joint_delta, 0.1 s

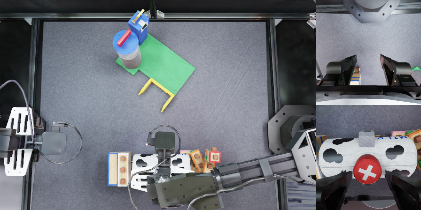R joints 14 19 -15 -2 83 106, -109 -20 154, 0 1 -100, -3 -100 -1, 52. L joints -6 -36 37 0 89 -4, -11 306 196, -1 -1 -100, 100 -1 -1, 53. Camera 2 -9 844, 12 0 -99, 0 -100 0

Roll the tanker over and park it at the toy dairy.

R500499452500546497502 L500500500500500500501
